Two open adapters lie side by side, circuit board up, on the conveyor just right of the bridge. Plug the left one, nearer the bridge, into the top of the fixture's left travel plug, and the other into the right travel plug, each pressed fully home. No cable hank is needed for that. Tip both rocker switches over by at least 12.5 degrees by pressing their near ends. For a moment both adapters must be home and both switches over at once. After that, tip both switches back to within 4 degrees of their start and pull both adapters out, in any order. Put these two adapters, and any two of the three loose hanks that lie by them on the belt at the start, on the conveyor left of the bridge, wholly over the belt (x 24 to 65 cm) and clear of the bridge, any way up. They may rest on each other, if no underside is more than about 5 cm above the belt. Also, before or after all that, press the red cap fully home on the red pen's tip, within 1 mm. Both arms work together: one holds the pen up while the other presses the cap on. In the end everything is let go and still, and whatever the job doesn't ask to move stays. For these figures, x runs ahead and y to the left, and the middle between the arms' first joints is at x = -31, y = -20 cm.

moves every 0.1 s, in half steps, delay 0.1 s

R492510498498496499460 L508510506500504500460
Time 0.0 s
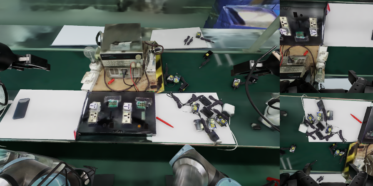C558 R592588323502589547400501501088 L410586328501586550400501501088

R483522498496492498460 L514522512500508500460
R458554494489480494460 L536554530501518503460
R437582491484468492490 L557584546501528503490
R409618488479454489462 L581618566502540505470
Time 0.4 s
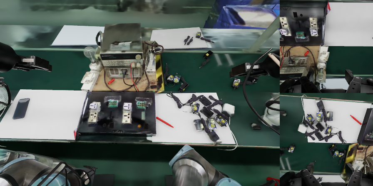C558 R590591323501589545400502497068 L411588330502586550400501504069

R389644484473444488475 L596644579502550505484
R374664481469436486488 L610662588502556505500
R366674479467432485489 L614672592502558505500
R361680476467430485500 L617676594502560505500
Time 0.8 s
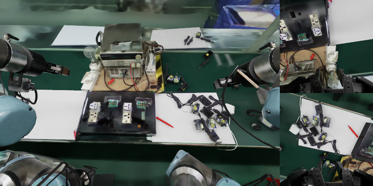C558 R577606321497593535403506476038 L422604339510586550403498522046

R359682475468430483500 L620680593501560507500
R359682475466428482500 L620680593502560508500
R359682475466428482500 L620682593502560508500
R362684474466430482500 L612678591502554505500
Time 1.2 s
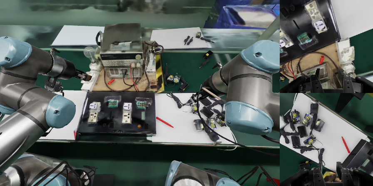C558 R561628319495598521415506448037 L436625351520586547411496546046

R364686475467430485500 L604676589502548505500
R381686477471440487500 L586660577501534503500
R398688479475448487500 L568644568501524503500
R429672485482464491500 L548612550500514500500
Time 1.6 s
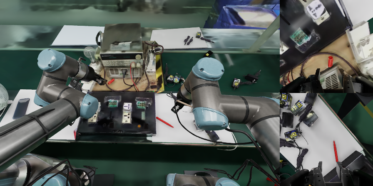C558 R545650317497600506433503426037 L449645361527586543422493562046

R455656487489476494500 L532586538500508500500
R475620491495486497500 L519556524
R488592493496494498500 L511534513
R494558494 L507518508
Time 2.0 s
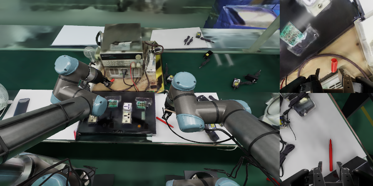C558 R538669315500600501442500418037 L453656367529586541425493566046

R497536496 L504510505
R499520497 L504506502
R499510497
R501506498
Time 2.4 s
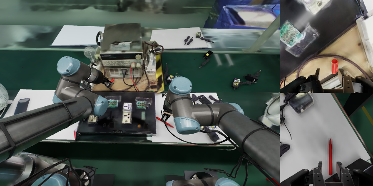C558 R538674315500600500443500418037 L454658367529586541425493566046

R500502500
R500502500
hold
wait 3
R498512499500498500492 L495506504500498500489
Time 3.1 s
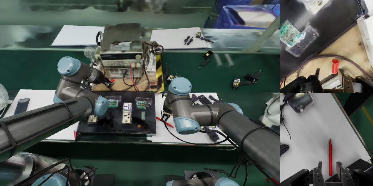C558 R538675315500600500443500418037 L454658367529586541425493566046

R496526498500498500492 L494512511500496500489
R495542497500498500492 L495516513500496500489
R493556496 L496518516
R495560497 L499518515
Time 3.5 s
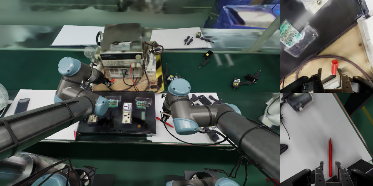C558 R537677315500600500443500418029 L454659368528586541425493566036

R496562498 L501518514
R498556499 L502518513
R498550499 L505516512
R500534500 L505516512
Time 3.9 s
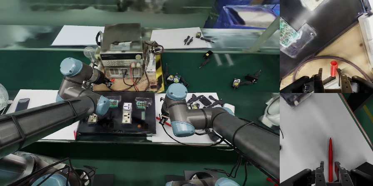C558 R537684315500600500444500417028 L454662369528586542424493565035

R500522500 L505516512
R501512498 L505516512
R501506498 L507516513
L507516513
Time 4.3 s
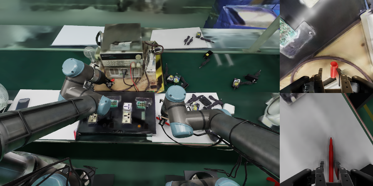C558 R537688315500600500444500417028 L455664371528586542424493565035

L507516513
L506514510
L505514507
L503510506
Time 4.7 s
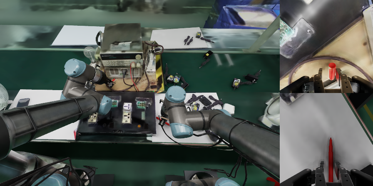C558 R537688315500600500444500417028 L455665372528586542424493565035

L503504504
hold
hold
R499500502
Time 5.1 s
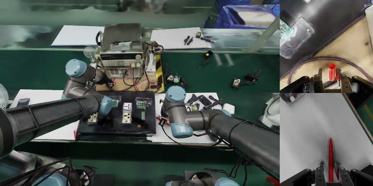C558 R537688315500600500444500417028 L456666372528586542424493565035

R499502502
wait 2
R499504502
R499504502
R500504500
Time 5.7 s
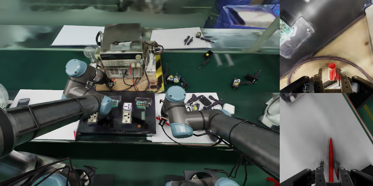C558 R537688315500600500444500417029 L456666373528586542424493565035

R500506500
R498504499
R499506497
R499506497
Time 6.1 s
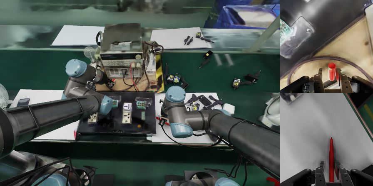C558 R537689315500600500444500417029 L456666373528586542424493565035

R499504497
R499504497
R499504497
R499504497
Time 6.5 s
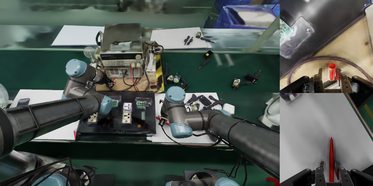C558 R537689315500600500444500417029 L456666373528586542424493565035

R499504497
R501504498
R500500500
hold
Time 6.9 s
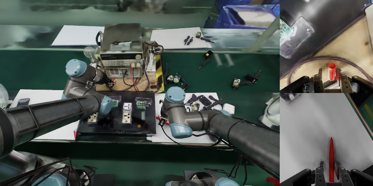C558 R537689315500600500444500417029 L456666373528586542424493565035

R500498500
R501496498
R501494498
R500492500
R500492500
R501494503
R501494503
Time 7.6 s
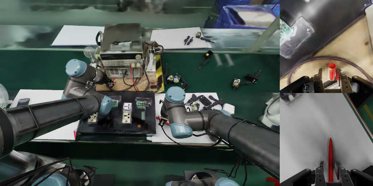C558 R537689314500600499444500417029 L456666373528586542424493565035

R501496503
R501496503
R501496503
hold
hold
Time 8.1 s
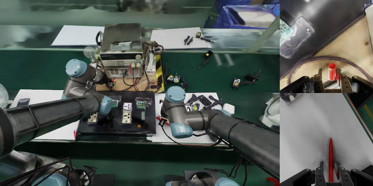C558 R537689315500600500444500417029 L456666373528586542424493565035

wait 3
R498504499
R496504498
R496504498
R497504496
R497504496
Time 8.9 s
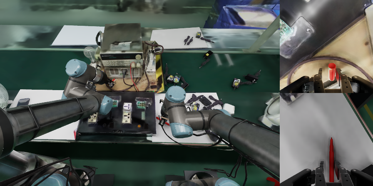C558 R537688315500600500444500417029 L456666373528586542424493565035

R497504496
R497504496
R499502497
hold
hold
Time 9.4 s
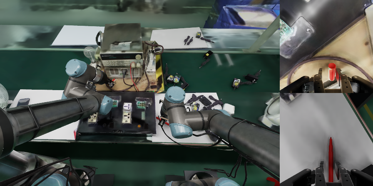C558 R537689315500600500444500417029 L456666373528586542424493565035

R500500500500500500471 L500500500500500500466
R500500500500500500471 L500500500500500500466
R500500500500500500471 L500500500500500500466
hold
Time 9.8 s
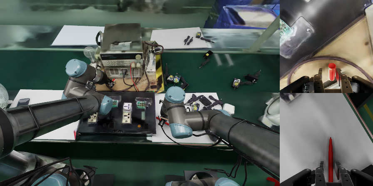C558 R536689315500600500444500417023 L456666373528586542424493565029

R500500500500500500485 L500500500500500500478
R500500500500500500490 L500500500500500500483
R500500500500500500490 L500500500500500500483
R500500500500500500490 L500500500500500500483
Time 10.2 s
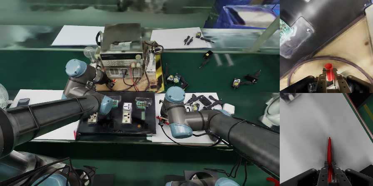C558 R536689315500600500444500417011 L456666373528586542424493565017

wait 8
R502486501 L496488495
R504474500 L492478489
R507440499 L493448471499496497490
R512408504 L493424453498492492490
R514378503 L530404427491476475490
R516360504 L568394407484462458490
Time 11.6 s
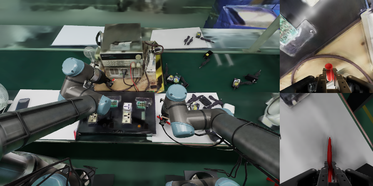C558 R537683314500600499444500417011 L455661370529586542423494564017

R511356501505492503490 L604392390479450441490
R504360500509486505490 L630392379476440430490
R488384496516468513490 L642392374472436424490
R474406493524454519490 L649392373473434420490
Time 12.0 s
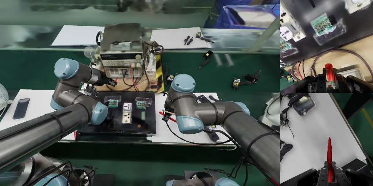C558 R538667314499600501446500416011 L466648358539582542414516548017

R460422490532436526490 L642404383474438425490
R449434489538424531490 L633418394476442430490
R442440485541416533490 L622440415476452439490
R440442486545412535490 L614460431476460447490
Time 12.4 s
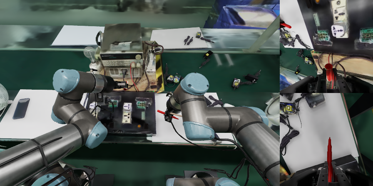C558 R534657313488599510467506406011 L483636344551572546414547521017

R438444485546408536490 L592476451481470458490
R436444484546408536490 L575486465486478467490
R436444484546408536490 L550494479491486479490
R436442484546408536490 L530498486493490487490
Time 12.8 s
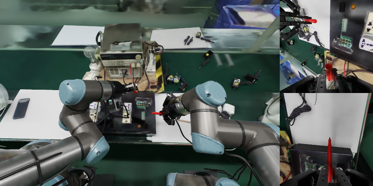C558 R526650311467592519502521402011 L495632337558566548423564505017

R436442484546408536490 L517502493497494494490
R436442484546408536490 L508502498
R437442482548408537490 L503502499
R437440482547408539490
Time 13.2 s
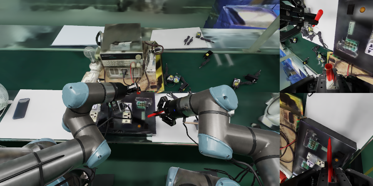C558 R519644309446582518534541415011 L498632336559564549426567502017

R440442486546412536490
R441444487545418535490
R447454492544430532490
R452464497543440530490
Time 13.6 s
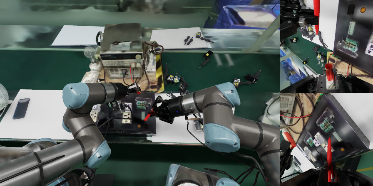C558 R511638306429570509553561441011 L498632336559564549426567501017

R454476505544452528490
R459484510545460526490
R457490513545466526490
R458494514546470524490
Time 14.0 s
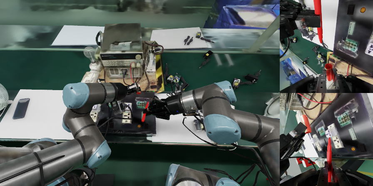C558 R505634306420560504555576466011 L498632336559564549426567501017

R459496512543472525490
R459496512542472523490
R468498510535478519490
R473498508528482515490
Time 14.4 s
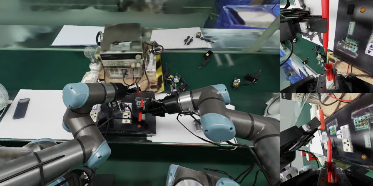C558 R500634308414551503550586487011 L498632336559564549426567501017

R483498507519488510490
R489500503512492507490
R495500502507496504490
hold
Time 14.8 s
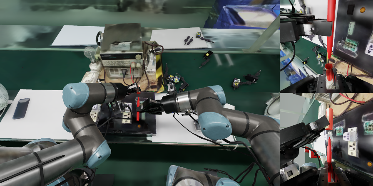C558 R498633309411546503546589498011 L498632336559565549426567501017

hold
hold
hold
hold
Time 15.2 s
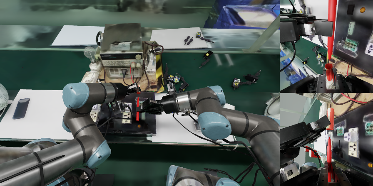C558 R498634309411545503545589500011 L498632336559565549426567501017

L500500496503502499490
L500500491503506499490
L500500487504508500490
L500500479507512499490
L499500477509512500490
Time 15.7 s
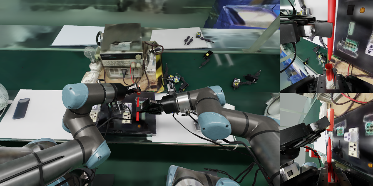C558 R498634309411545503545589500011 L498632335560564549426567503017

L498500474509512500490
L499500472506508501490
L499500472504506500490
L500500479
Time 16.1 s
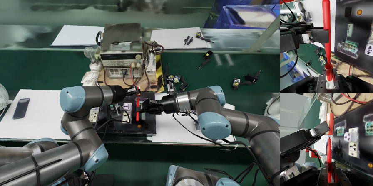C558 R498634309411545503545589500011 L498632332562562548426567509017

L499502486
L500502491
L500502496
hold
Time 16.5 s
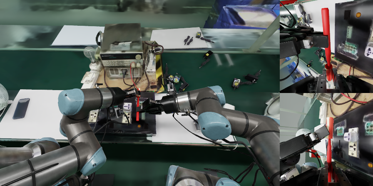C558 R498634309411545503545589500011 L498632330562562548426567510017

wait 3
L498502499
L499502497
L500502496
L500500496
L501500494
L501500494
L499500493
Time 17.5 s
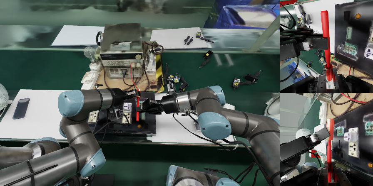C558 R498634309411545503545589500011 L498632329563562548426567510017

L499500493
L498500495
L498500495
L500500496
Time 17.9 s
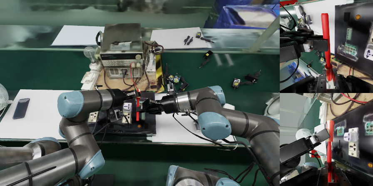C558 R498634309411545503545589500011 L498632329563562548426567510017

L501500494
L501500494
L501500494
L499502493
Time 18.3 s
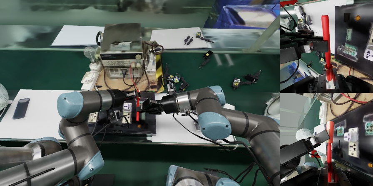C558 R498634309411545503545589500011 L498632328563562548426567510017

L499502493
L499500493
L498500495
L500500496
